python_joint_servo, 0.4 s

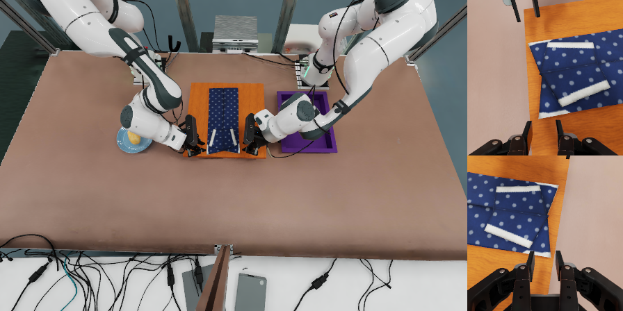R joints 0 27 32 -113 29 147 -96, 535 -121 148, -5 52 -85, 98 18 5, 32. L joints 18 42 -56 -112 19 152 54, 527 78 144, -1 -49 -87, -99 10 -4, 32. Camera 838 29 932, -32 -1 -95, -2 100 0
right.servo_j([0.006, 0.472, 0.560, -1.973, 0.508, 2.569, -1.680])
right.gripper.move(0.032)
left.servo_j([0.316, 0.736, -0.973, -1.953, 0.324, 2.645, 0.941])
left.gripper.move(0.032)

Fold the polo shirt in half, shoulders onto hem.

right.servo_j([0.010, 0.498, 0.551, -1.943, 0.478, 2.556, -1.783])
left.servo_j([0.343, 0.804, -1.001, -1.916, 0.351, 2.639, 1.072])
